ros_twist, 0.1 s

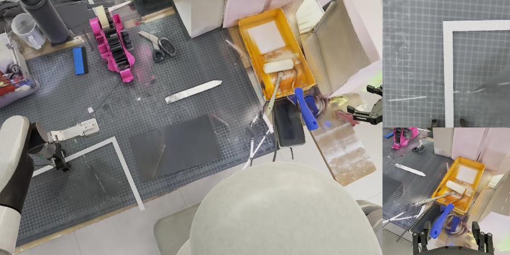R 259 -426 273, 75 33 -57, 41 -91 3, 69. L 437 381 18, 0 -1 -100, -100 -10 1, 39. Camera 120 72 1071, 26 -9 -96, -33 -94 0

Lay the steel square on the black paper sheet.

right_twist: {linear: {x: 0.000, y: 0.000, z: 0.000}, angular: {x: 0.00, y: 0.00, z: 0.00}}
right_gripper: {position: 0.069}
left_twist: {linear: {x: -0.001, y: 0.001, z: -0.007}, angular: {x: 0.00, y: 0.00, z: 0.00}}
left_gripper: {position: 0.038}
